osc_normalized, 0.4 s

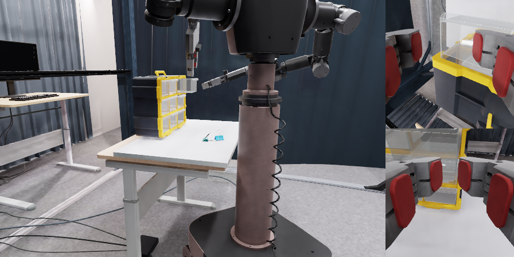R 589 -60 249, 54 77 -34, 82 -57 -1, 26. L 597 12 342, 52 -23 -82, -60 58 -55, 73. Camera -808 679 355, 88 -42 -23, -43 -90 0

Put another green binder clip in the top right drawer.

[0.000, 0.000, 0.000, 0.000, 0.000, 0.000, 0.52, -0.149, 0.003, -0.004, 0.019, 0.034, 0.001, -0.35]
